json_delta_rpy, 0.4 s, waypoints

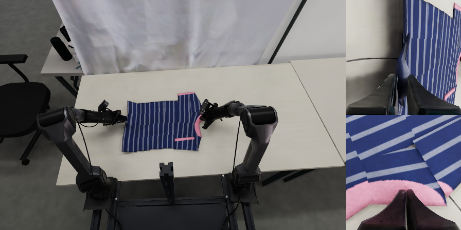R 348 -184 16, 28 48 -83, 87 -49 1, 0. L 341 243 57, 25 -72 -65, 0 -67 74, 11. Camera -175 -18 939, 51 0 -86, -4 -100 -2

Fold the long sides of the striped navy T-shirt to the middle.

{"right": {"position": {"x": -1.7, "y": -2.9, "z": 13.1}, "rotation": {"roll": -0.5, "pitch": 0.7, "yaw": 0.2}}, "left": {"position": {"x": 0.4, "y": 13.8, "z": -2.3}, "rotation": {"roll": -0.1, "pitch": -0.3, "yaw": 0.1}, "grip": 0.38}}
